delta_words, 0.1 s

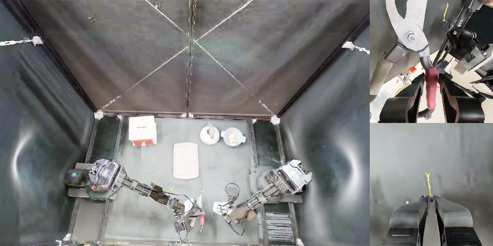R 236 1198 78, 4 97 23, 98 1 -20, 3. L 103 1138 42, 83 46 -31, 55 -77 33, 19. Camera 1247, 2 90 44, 100 -2 0

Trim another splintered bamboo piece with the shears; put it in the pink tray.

R left 12 up 9 away 15 tipnear 15 ccw 5 tipleft 8 close 3 L left 5 down 20 tipaway 2 cw 1 tipleft 1 close 19
